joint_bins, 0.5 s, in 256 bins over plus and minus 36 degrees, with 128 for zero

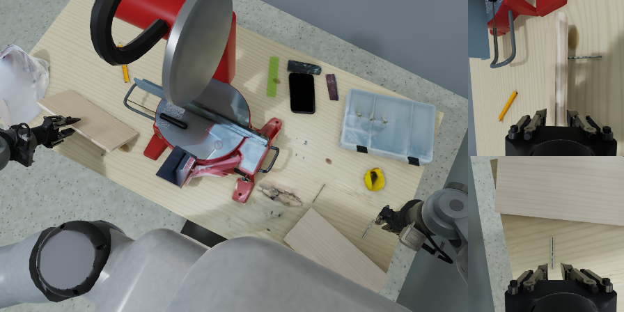R joints 31 14 -84 114 -23 35 -67, 352 -316 81, 0 0 -100, 17 99 0, 23. L joints 145 -40 -85 -97 31 -29 10, 226 624 81, 66 -7 -75, -75 8 -66, 33. Camera 100 19 1022, 25 13 -96, 44 -90 0

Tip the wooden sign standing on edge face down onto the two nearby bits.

128 128 128 128 128 128 128 67 128 127 128 128 129 129 127 148
